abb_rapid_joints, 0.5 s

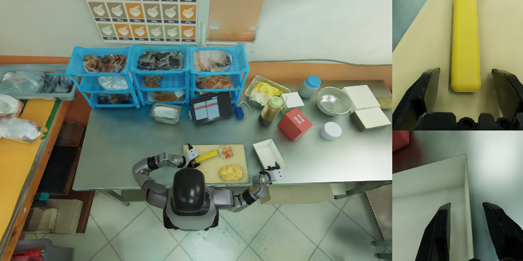R joints -10 -18 -67 -23 66 63 -52, 181 -454 34, 45 -72 -53, -89 -33 -30, 32. L joints -57 46 -43 -34 -88 62 22, 234 -32 45, 30 -69 -65, -92 -39 0, 51. Camera -166 -6 1124, 47 -1 -88, 2 -100 2
T_ROB_R: MoveAbsJ [-9.7,-17.6,-66.8,-22.7,65.9,63.1,-52.1], vmax, fine, tool0;
T_ROB_R: g_MoveTo 32.4;
T_ROB_L: MoveAbsJ [-57.1,46.2,-42.5,-33.8,-87.9,61.5,21.8], vmax, fine, tool0;
T_ROB_L: g_MoveTo 50.9;

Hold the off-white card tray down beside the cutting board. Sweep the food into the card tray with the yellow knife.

T_ROB_R: MoveAbsJ [-9.3,-17.0,-66.2,-23.0,64.5,61.7,-50.8], vmax, fine, tool0;
T_ROB_R: g_MoveTo 0.0;
T_ROB_L: MoveAbsJ [-57.0,46.1,-42.4,-33.7,-88.0,61.5,22.2], vmax, fine, tool0;
T_ROB_L: g_MoveTo 0.0;
